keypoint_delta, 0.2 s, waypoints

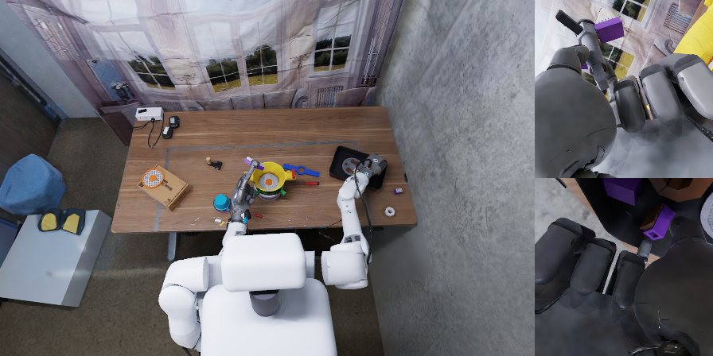R 523 1296 745, 35 91 24, -75 42 -51, 32, tips -51 -146 231, -49 -187 232, -17 -148 130, 6 -146 128, 25 -145 122. L -86 1076 570, 62 -52 58, 0 74 67, 17, tips -75 152 217, -76 177 217, -37 148 124, -17 150 123, 3 155 118. Camera 1335, -1 89 46, 100 1 0

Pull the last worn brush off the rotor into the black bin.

R500465490503496505497501500t501499500i500500500m500500500r500500500 L500499500500488489500513512t500500500i500500500m500500500r500500500
